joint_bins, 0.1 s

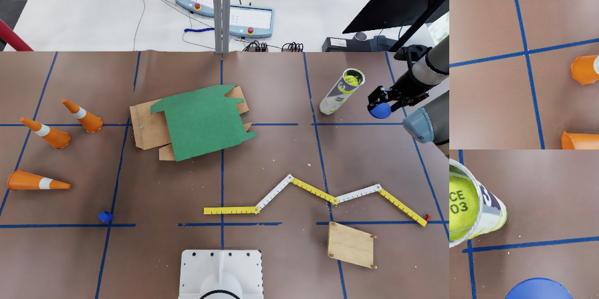R joints 68 -78 102 -93 129 35, 555 -541 190, 0 0 -100, -9 -100 0, 73. L joints -90 -82 -100 -93 -136 6, 454 814 227, 5 1 -100, -19 -98 -2, 88. Camera 188 -8 796, 35 -1 -94, -2 -100 1

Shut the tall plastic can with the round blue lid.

131 141 121 120 129 106 96 128 128 128 128 128 128 255
